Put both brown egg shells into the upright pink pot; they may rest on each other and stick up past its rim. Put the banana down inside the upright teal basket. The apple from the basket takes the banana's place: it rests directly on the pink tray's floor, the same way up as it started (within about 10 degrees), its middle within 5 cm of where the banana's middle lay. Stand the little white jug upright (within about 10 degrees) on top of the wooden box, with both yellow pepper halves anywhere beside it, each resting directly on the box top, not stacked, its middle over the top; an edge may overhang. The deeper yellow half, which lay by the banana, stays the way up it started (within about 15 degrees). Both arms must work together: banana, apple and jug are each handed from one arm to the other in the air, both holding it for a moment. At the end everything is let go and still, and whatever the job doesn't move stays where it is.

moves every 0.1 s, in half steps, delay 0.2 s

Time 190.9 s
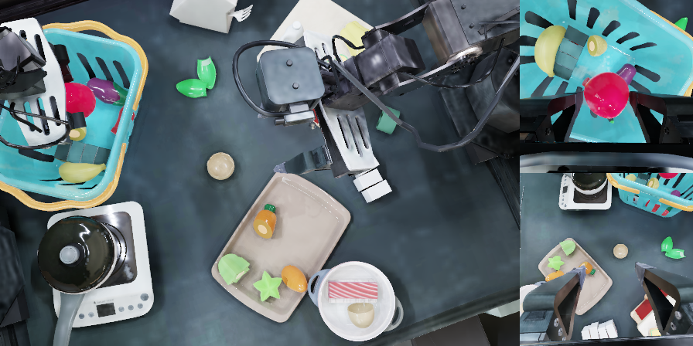C580 R503621281438576477473506596060 L436643301491598517521518404051

R490486493 L542460486510538491490
R492486494 L563470477512546489490
R492484494 L576480471512548489490
R493488495 L582486468512548489490
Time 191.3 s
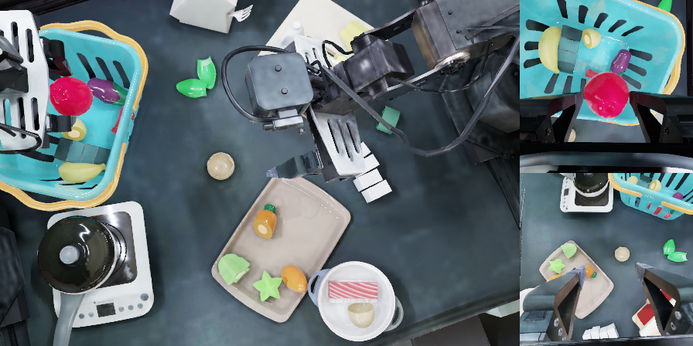C580 R501621280438575477472507596060 L439635299498598522503522402051

R497494497 L581492466512548489490
L581492466512548489490
L582490465512548489490
L582490465512548489490
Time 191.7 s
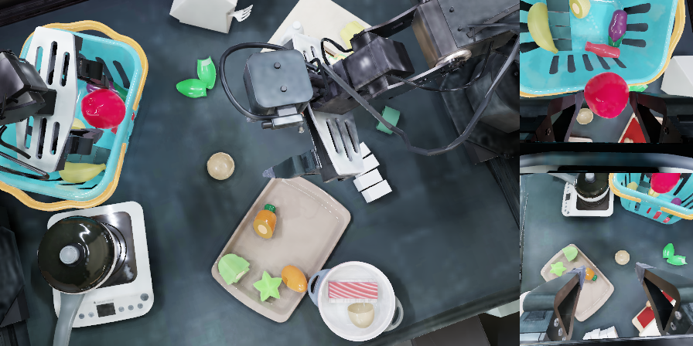C580 R500619279437574476472507596060 L452634294510596527478529407050

L585492465512548489490
L585490468512548489490
L588488468512548489490
L588484465510548488490
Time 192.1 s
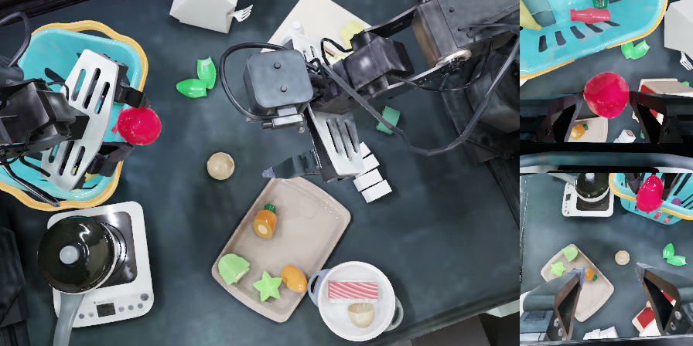C580 R500619279437574476472507596060 L464633289522593529455536419050

L589482467512548486490
L586482467512546486490
L581482469510542488490
L566482474509532489490
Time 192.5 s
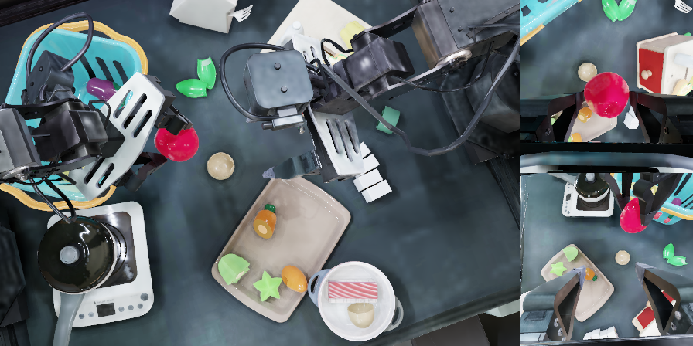C580 R500619279437574476472507596060 L477633284535590527436544436050

L556482478506528489490
L550482481505524490490
L546482485506522492490
L542484483506518492490
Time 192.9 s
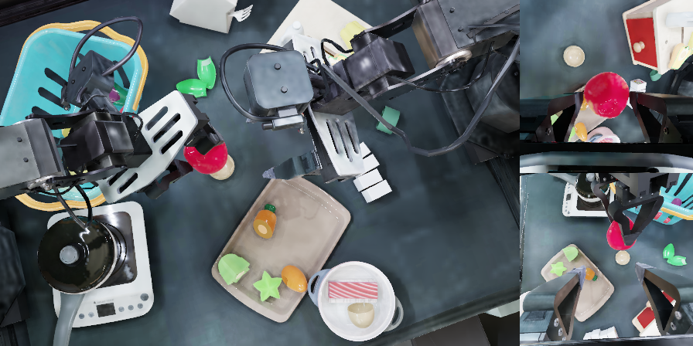C580 R500619279437574476472507596060 L485632280543587523428549451050

L536482486506516492490
L533484486505514493490
L529484490503510494490
L527482488505512493490
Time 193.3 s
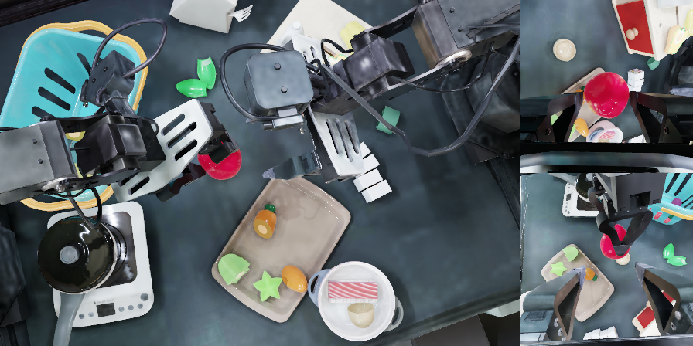C580 R500619279437574476472507596060 L490632278547586521425551459050

L529482490505512493490
L530482488505512493490
L526484490503510494490
L520484492503508494490
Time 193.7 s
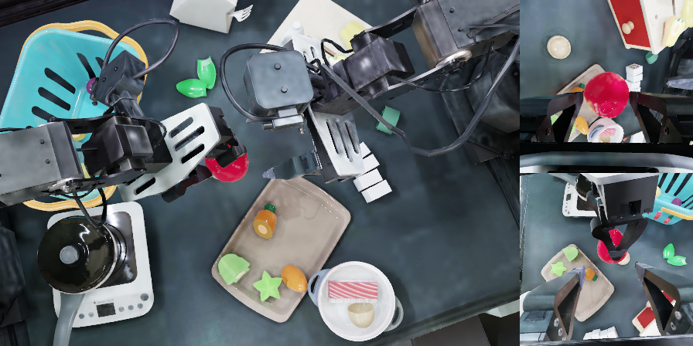C580 R500619279437574476472507596060 L492632277548585520423552463050

L517484492502506493490
L517484495503504494490
L514484495
L512486495
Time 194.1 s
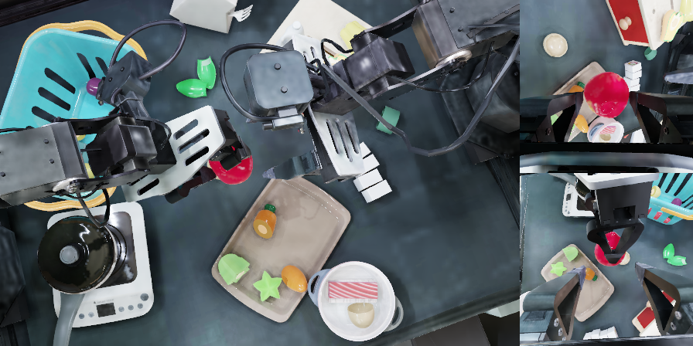C580 R500619279437574476472507596060 L493632277550585519423553465050

L510490496
L507492496
L506494500
L503498500
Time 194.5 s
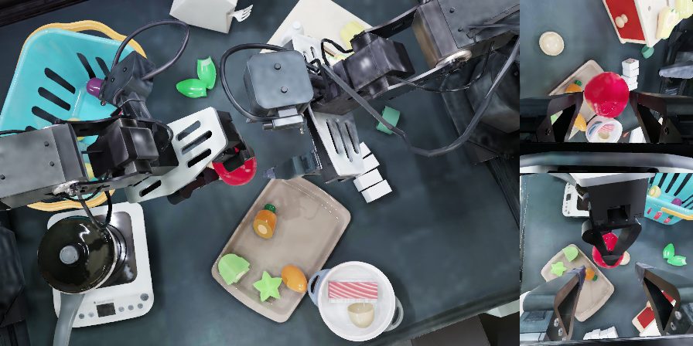C580 R500619279437574476472507596060 L494630276551584519423554466050

hold
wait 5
R488514492
R478528488
R476532486
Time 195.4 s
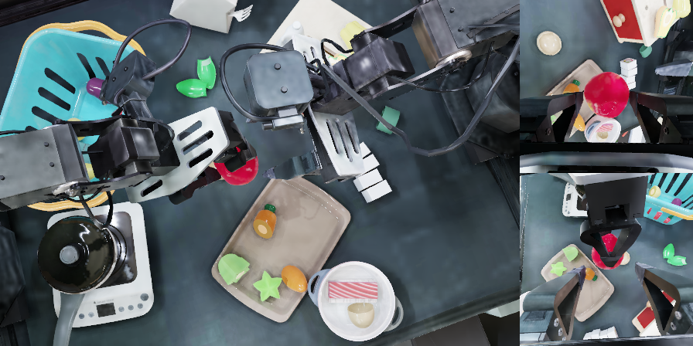C580 R500619279437574476472507596060 L495630276551584519423555466050

R479530486
R481524488
R482522489
R483514491
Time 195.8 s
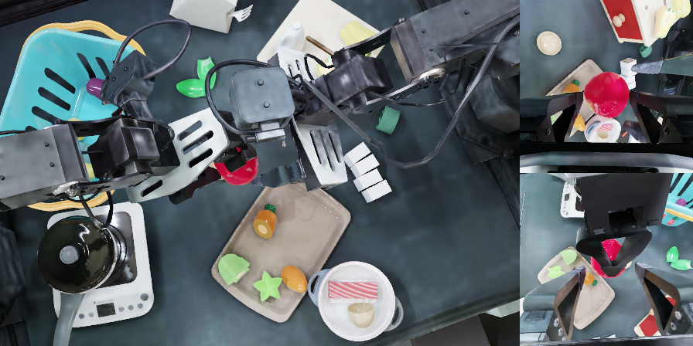C580 R497624278437574476472507596060 L495630276551584519423555466050

R488512492
R486508491
R485510492
R485510492
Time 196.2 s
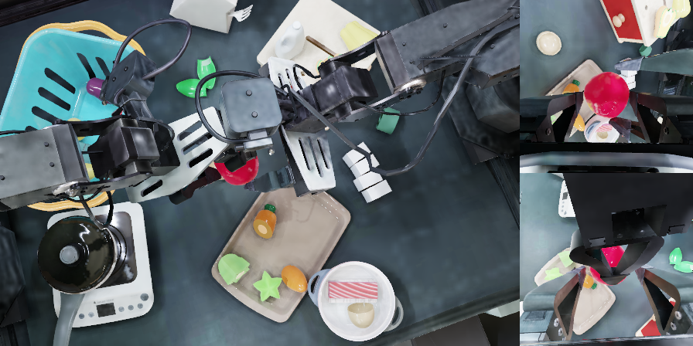C580 R495627277437574476472507596060 L495630276551584519423555466050

R488506490
R492502494
R496500496
R496498496501500501460
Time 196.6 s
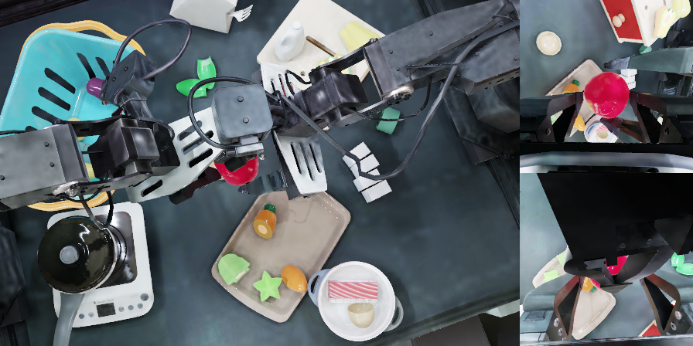C580 R493629276437574476472507596060 L495630276551584519423555466050

R496498496501500501460
R496498496500500500460
R497498497500500500460
R497498497499500501460
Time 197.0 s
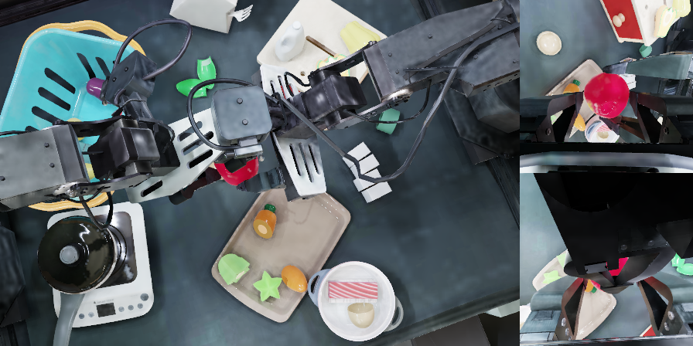C580 R493629276437574477472507596051 L495630276551584519423555467050

R497496497
hold
R499496499
hold
R497496497
R497496500
R499496499
R497496497
R499496499
R499496499
R499496499
hold
R499496499
R499496499 L503498500499500499514
L503498500499500499513
R497496500 L501498501500500500511
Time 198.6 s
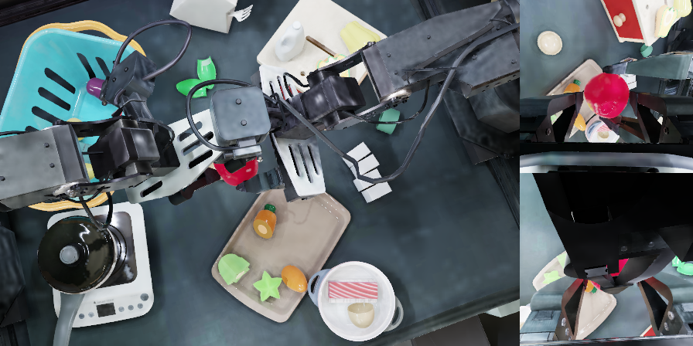C580 R493630276437574477472507596051 L495630276551584519423554467051

hold
R504502502
L497502500
R504504502
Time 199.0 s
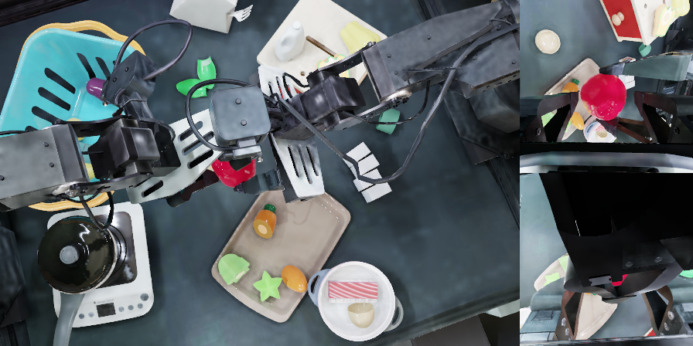C580 R492629275436573476472507596051 L495629276552584519424555466062

R512496508 L485474495
R524488511 L469450493500498500500
R524488511 L471446492
R520512498503494506490 L474476507493486507500
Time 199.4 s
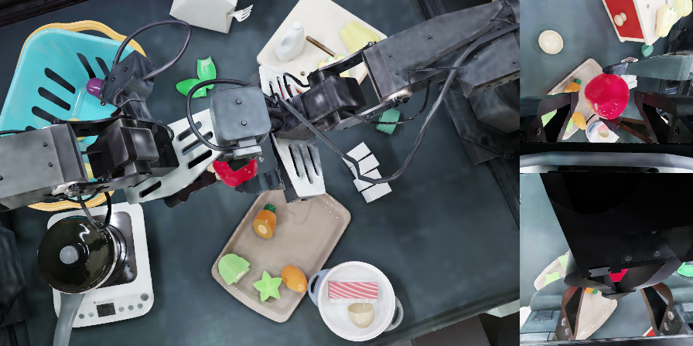C580 R493628276437574476472507596051 L494629276550584519423553466062

R518542487504490513490 L475512520485474519500
R511564476504486516490 L478544529481470526500
R508576471502486514490 L484564533482472528500
R505562479501490507490 L490550525488480519500
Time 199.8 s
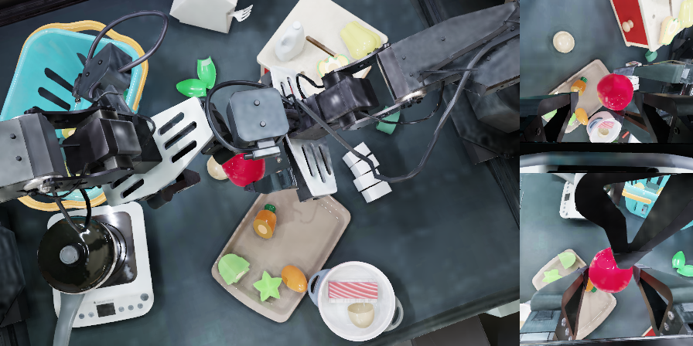C580 R495631275434570475469505595051 L489626276543588518423547457062

R511564476500488508490 L492550527486478521500
R513568469499484514490 L490552534483472523500
R524572461498480518490 L488564541482466528500
R533572456495478518490 L487566542482466528500
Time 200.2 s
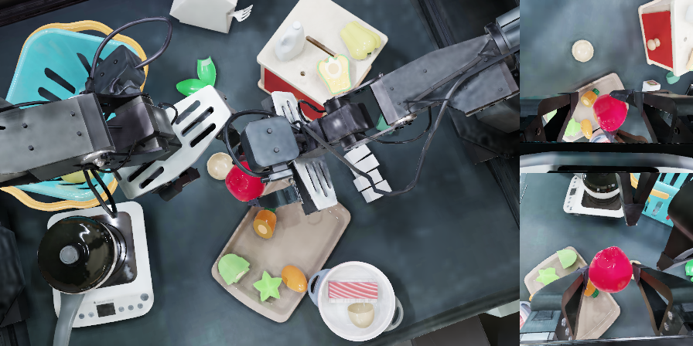C580 R495641271431566470463502593051 L488636280528595514424531443062

R547574462495478515490 L487566539480466529500
R554570467494478514490 L487564536480466529500
R543550479495486507490 L489542524485478519500
R550544481494484508490 L493544510490484512500
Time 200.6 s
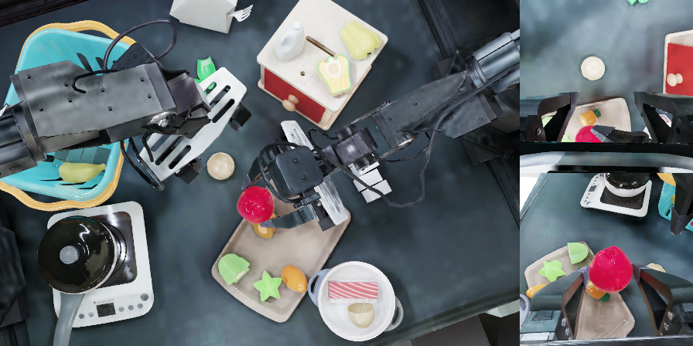C580 R500651264427556460451500587051 L487648287510599507434511426062

R562548481493482510490 L496554501493486510500
R554542485494486505490 L496542498495490507500
R562538484494486505490 L496526496497494503500
R569542486493484504490 L497514494
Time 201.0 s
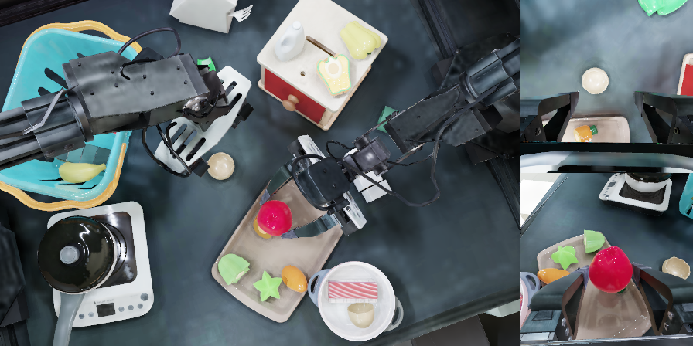C580 R507658260428549451444500583051 L486657289501600501440501420062

R558536490494486503490 L493514493
R547540495496490501490 L490510493
R541546500497492500490 L490506493
R534540501499494499490 L492504494
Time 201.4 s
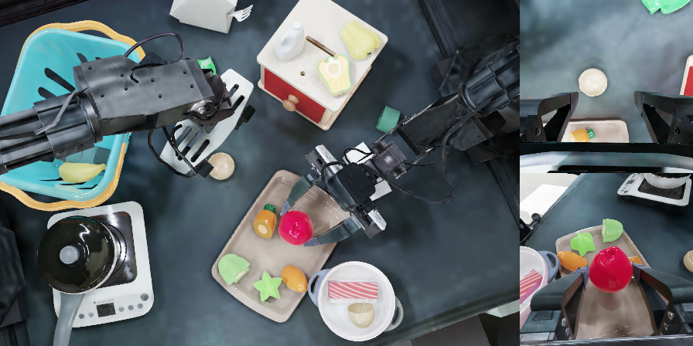C580 R515662257430543443438502578051 L487660289501600501441502419062

R525540504 L489504494
R520540504 L495502494
R517540504 L494500497
R515528505 L497496497
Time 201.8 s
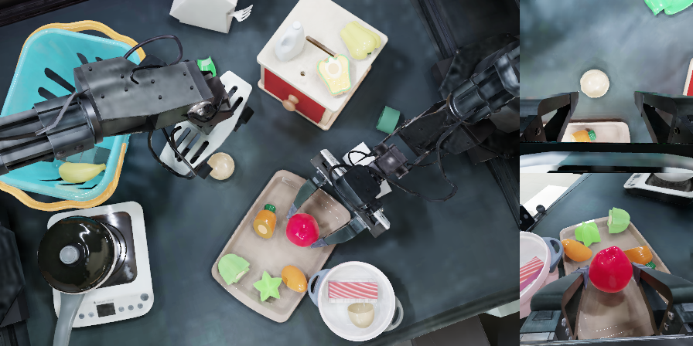C580 R518668257431541441436502576051 L486661289500600500442501419062

R513518505 L497496500
R513510505 L501496499
R513510505 L503496500
R511508503
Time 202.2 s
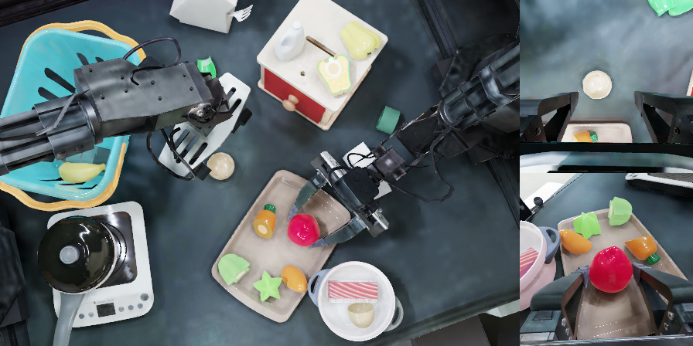C580 R519671257431541440436502576051 L486661288500600500442500419062

R513508505
R511508503
R506504500
R497498497500500500490
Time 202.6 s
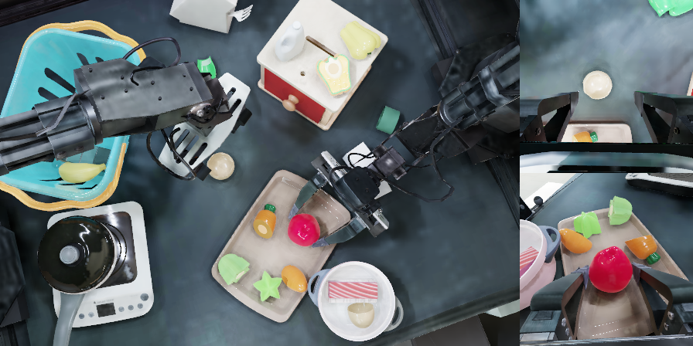C580 R519671257431541440435502576051 L486661288500600500442500418062

R493496493
R489492494498500504490
R485488492
R485490492
R488490492
R490492495
